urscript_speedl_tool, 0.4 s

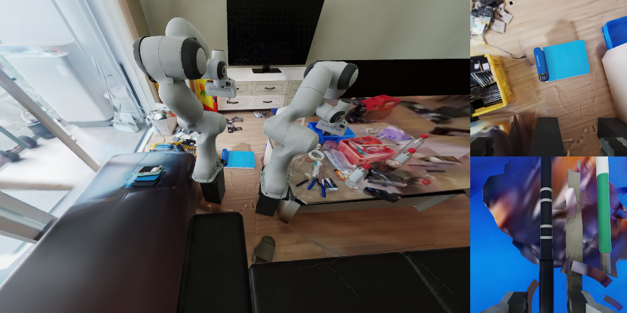R 737 716 944, 2 100 4, 79 1 -61, 29. L -90 453 971, 0 100 -3, 97 0 -23, 78. Camera 760, 0 72 70, 100 0 0

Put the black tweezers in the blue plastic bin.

speedl(in_tool([0.000, -0.001, 0.000, 0.00, 0.00, 0.00]), a=5) # right
rq_move(162) # right
speedl(in_tool([0.000, 0.000, 0.000, 0.00, 0.00, 0.00]), a=5) # left
rq_move(0) # left
